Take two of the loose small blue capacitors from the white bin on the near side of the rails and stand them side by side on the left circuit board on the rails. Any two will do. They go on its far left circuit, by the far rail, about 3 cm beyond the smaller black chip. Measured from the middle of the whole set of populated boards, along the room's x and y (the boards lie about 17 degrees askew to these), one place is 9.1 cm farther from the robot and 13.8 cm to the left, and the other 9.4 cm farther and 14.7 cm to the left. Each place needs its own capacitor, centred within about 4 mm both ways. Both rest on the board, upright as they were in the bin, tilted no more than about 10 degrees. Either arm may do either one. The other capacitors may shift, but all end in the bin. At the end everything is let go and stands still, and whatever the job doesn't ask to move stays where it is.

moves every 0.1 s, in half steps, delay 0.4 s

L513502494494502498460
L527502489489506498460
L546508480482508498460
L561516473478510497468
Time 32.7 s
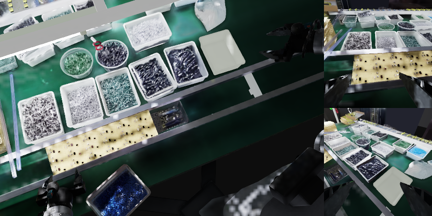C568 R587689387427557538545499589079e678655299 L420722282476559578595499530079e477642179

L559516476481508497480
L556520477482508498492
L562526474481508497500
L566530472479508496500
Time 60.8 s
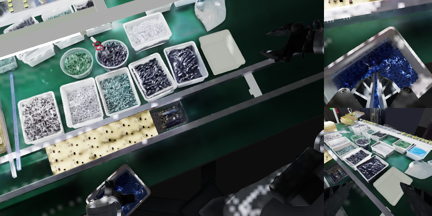C568 R587689387427557538545499589079e678655299 L460746268494595532599500517003e476648180

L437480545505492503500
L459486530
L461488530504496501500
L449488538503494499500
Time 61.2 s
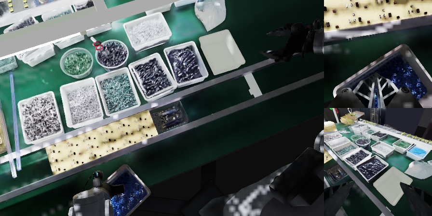C568 R587689387427557538545499589079e678655299 L451742274493594534598500521000e473650184

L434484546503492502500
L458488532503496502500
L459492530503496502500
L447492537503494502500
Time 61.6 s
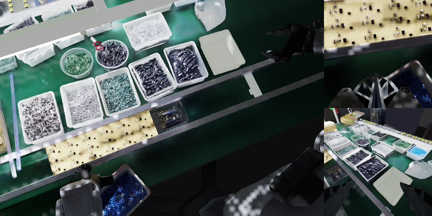C568 R587689387427557538545499589079e678655299 L442740281491593535597500524000e470652189

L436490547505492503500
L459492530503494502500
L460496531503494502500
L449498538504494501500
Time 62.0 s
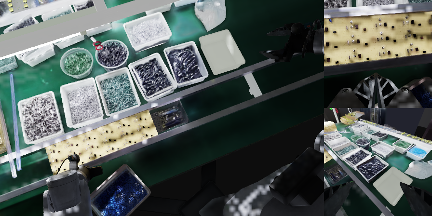C568 R587689387427557538545499589079e678655299 L432738288489592537596500528000e467654196

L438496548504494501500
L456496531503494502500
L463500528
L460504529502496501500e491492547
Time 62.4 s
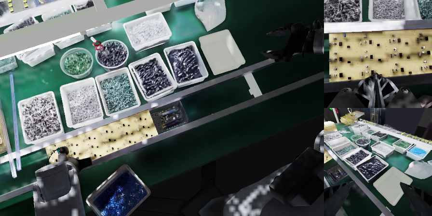C568 R587689387427557538545499589079e678655299 L423738295487591539595500532000e465656203

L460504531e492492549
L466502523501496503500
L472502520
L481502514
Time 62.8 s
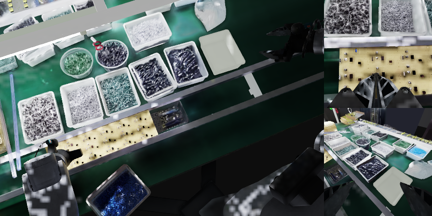C568 R587689387427557538545499589079e678655299 L414738302485590540594500535000e463658212

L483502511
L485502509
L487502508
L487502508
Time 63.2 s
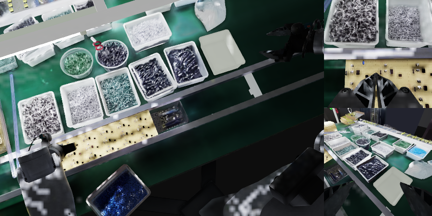C568 R587689387427557538545499589079e678655299 L408739306484590540593500537000e462658220

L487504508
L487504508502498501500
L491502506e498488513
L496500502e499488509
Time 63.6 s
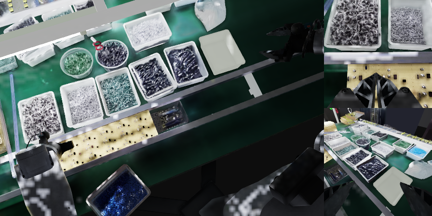C568 R587689387427557538545499589079e678655299 L406739308484590540593500537000e462658224

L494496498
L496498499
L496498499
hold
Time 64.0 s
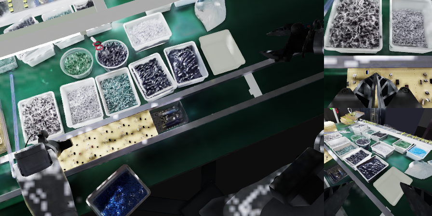C568 R587689387427557538545499589079e678655299 L405740309484590541593499538000e462658226

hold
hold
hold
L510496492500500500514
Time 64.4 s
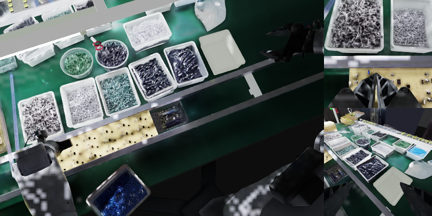C568 R587689387427557538545499589079e678655299 L404740309483590541592500538000e462657226

L521492483498502499513
L538486467497502498508
L549482458
L546486463498502499500
L546492458
L553494456497502498500
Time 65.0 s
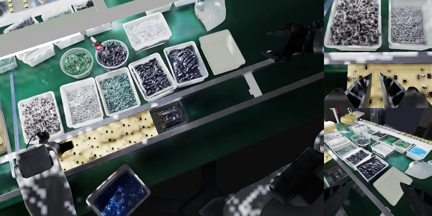C568 R587689387427557538545499589079e678655299 L407739307483590540593501537013e462656222

L556496451e512480441
L555498452497504498500
L556500448
L556500451497502498500
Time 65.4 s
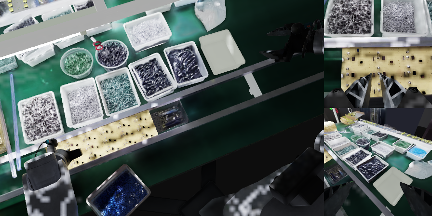C568 R587689387427557538545499589079e678655299 L416737299484591538593501537013e463654210

L558506452
L558510452497502498500
L557512449
L556514451497502498500
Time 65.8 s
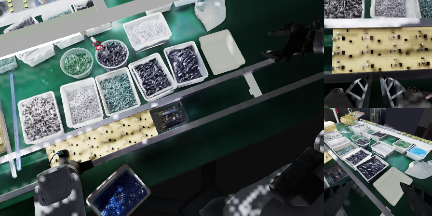C568 R587689387427557538545499589079e678655299 L427736289485592537594501535013e466651199

L557518449495502497500
L558518452
L558522452497502498500
L558526452495502497500
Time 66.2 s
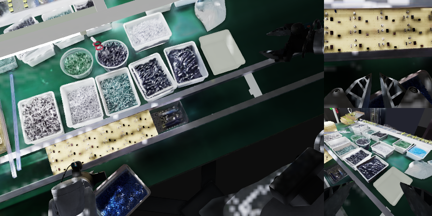C568 R587689387427557538545499589079e678655299 L438738280487593535594501533013e470649189

L555526452
L547526457497502498500
L540524464
L533520471
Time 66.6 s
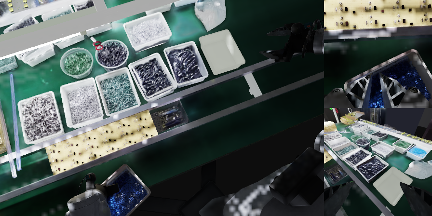C568 R587689387427557538545499589079e678655299 L449741271488594533595501532013e475648181

L527518477497502498500
L522516481
L516510487
L513510487
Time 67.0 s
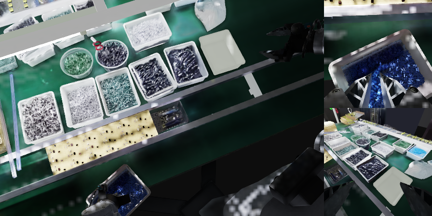C568 R587689387427557538545499589079e678655299 L457746264489594531595500531013e478647177

L510510488
L512510489
L511508490
L511508490
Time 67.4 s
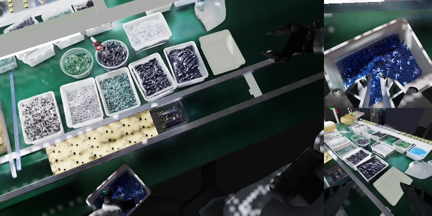C568 R587689387427557538545499589079e678655299 L461748260490595530595500530013e480646175

L508508491
L506506494
L502502497
hold
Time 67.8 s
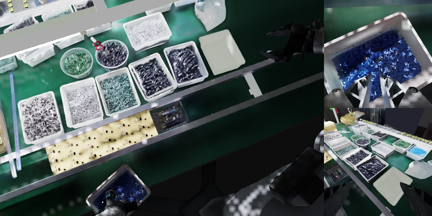C568 R587689387427557538545499589079e678655299 L463750259490595530595500530013e480646175

hold
L499508502
L497516505
L495520504
L498520503
L498518503
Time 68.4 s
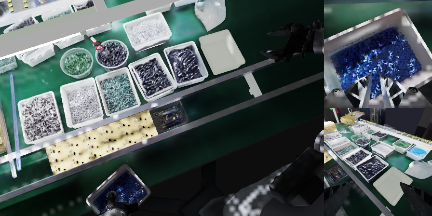C568 R587689387427557538545499589079e678655299 L463751258490595530595500530013e480646175

L499510502
L499510502
L499512502
L500512500497500501500
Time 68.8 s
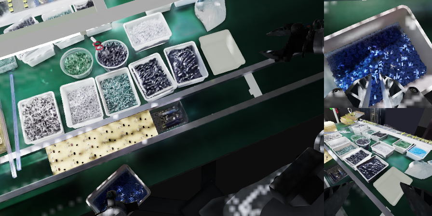C568 R587689387427557538545499589079e678655299 L463754259490595530595500530013e478647177

L500508500
L502506501
L503504499498498499495
L503504499500498500495
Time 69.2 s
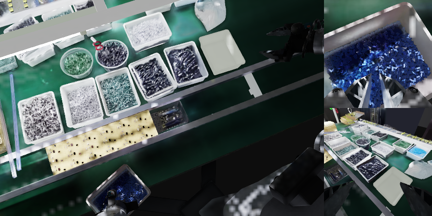C568 R587689387427557538545499589079e678655299 L462756260490595530595500530013e477648178

L502502501500500500495
L503502499501500498495
hold
hold
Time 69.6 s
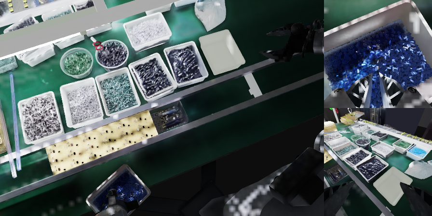C568 R587689387427557538545499589079e678655299 L463757260490595529595501531009e477648179

hold
hold
L500486500500500500507
L499472502
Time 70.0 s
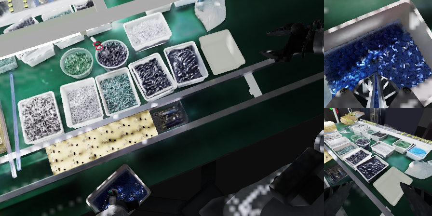C568 R587689387427557538545499589079e678655299 L463758260490595530595500531002e477648179

L490446512
L481428518
L482450517
L492480512
L501498503
hold
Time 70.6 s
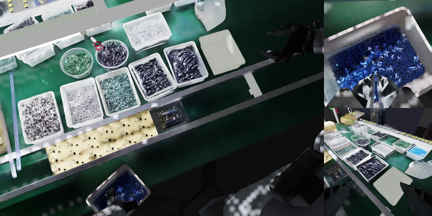C568 R587689387427557538545499589079e678655299 L462751260491595528595500531003e478647177

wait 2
L491492511
L480488520
L460482536503498502500
L447480544505498503500
L448482543505498503500
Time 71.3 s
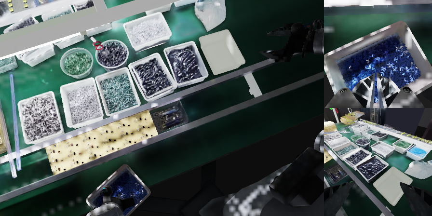C568 R587689387427557538545499589079e678655299 L460747262490595529595500531003e479647176

L450484544
L446484546504498501500
L441482550506498502500
L463490531
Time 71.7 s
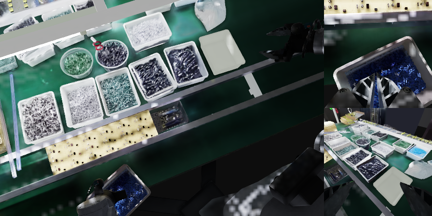C568 R587689387427557538545499589079e678655299 L452743268489594531595500532003e476648180

L462492533503498502500
L452492540
L441488550503498502500
L464492534
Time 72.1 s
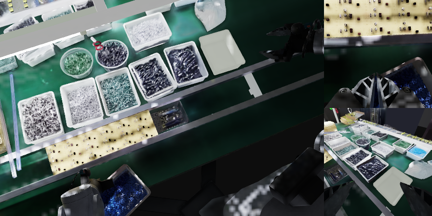C568 R587689387427557538545499589079e678655299 L443741276488593534594500533003e471649187

L463494531503498502500
L452494540
L441490550505498503500
L464494534
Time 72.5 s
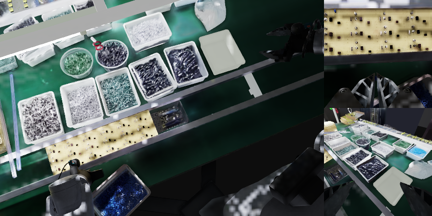C568 R587689387427557538545499589079e678655299 L434739284487593535594500534003e468650194

L462498533
L451498542503498502500
L441496550505496503500
L465498532
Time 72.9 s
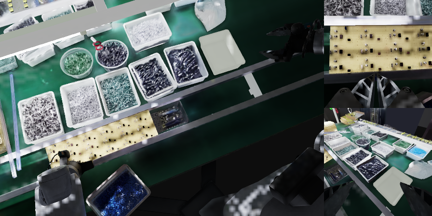C568 R587689387427557538545499589079e678655299 L425738291486592537594500535003e465651202

L469502530
L465506532
L463504531502498501500
L471504526
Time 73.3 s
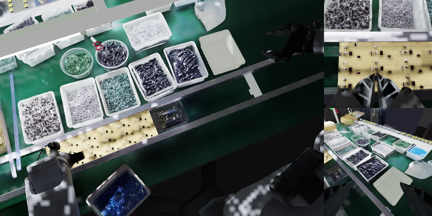C568 R587689387427557538545499589079e678655299 L416738299484591539593501537003e463653210

L477504521
L484504513502500501500
L486504510
L489508510e500492522
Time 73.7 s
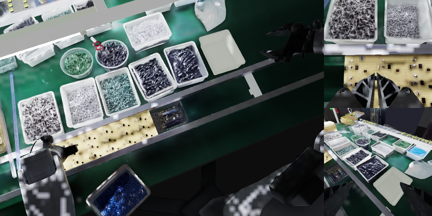C568 R587689387427557538545499589079e678655299 L410738304484590540593500537003e462654218

L491508511e499492523
L487504508
L487502508
L489504510
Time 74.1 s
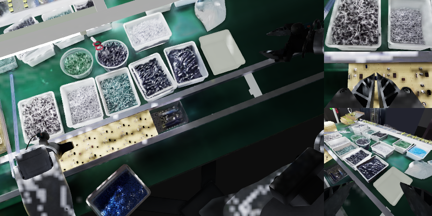C568 R587689387427557538545499589079e678655299 L406739307483590541593500538003e462654223

L494504506
L499504502
hold
hold
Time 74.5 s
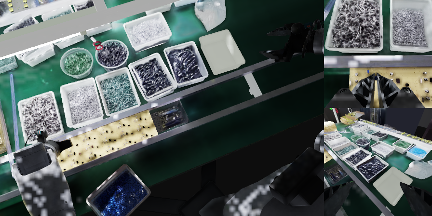C568 R587689387427557538545499589079e678655299 L404739309483590541593500538003e462654227

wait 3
L499506504
L498510506
L497512508
L497508505
L498508503
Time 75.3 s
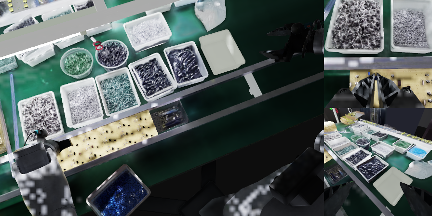C568 R587689387427557538545499589079e678655299 L403740310483590541593501538003e462654229

L499508504
L501508503
L501506503
L499504502
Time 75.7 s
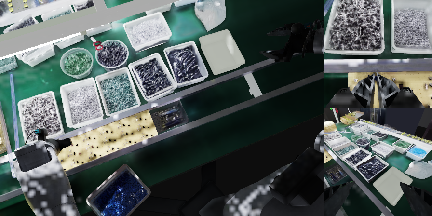C568 R587689387427557538545499589079e678655299 L403742311483590541593500538003e462655231

hold
hold
hold
hold
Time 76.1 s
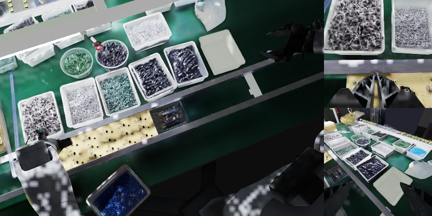C568 R587689387427557538545499589079e678655299 L403743311483590541593501538003e463656232

hold
L500502500500500500514
L500500500500500500507
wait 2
L499494497
